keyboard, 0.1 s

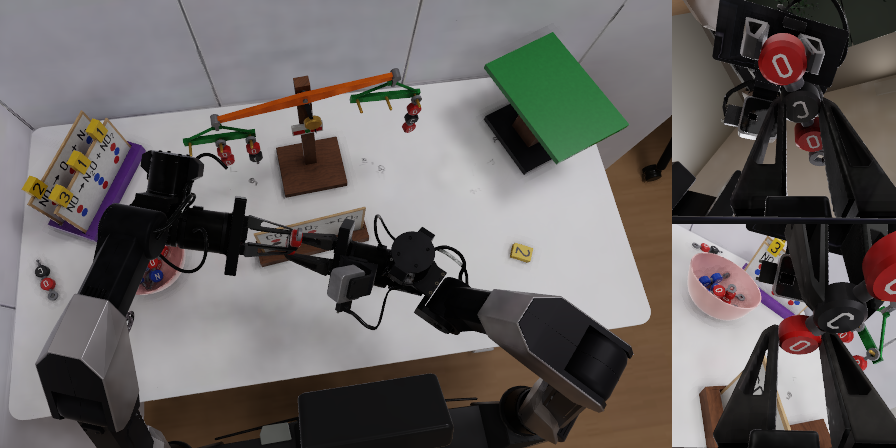R -62 713 204, -97 4 25, 17 -61 78, 23. L -71 677 201, 97 25 -7, 16 -39 91, 23. Camera 944, 0 95 32, 100 0 0

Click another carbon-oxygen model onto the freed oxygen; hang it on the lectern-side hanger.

R> d1 r3 x23 L> x23
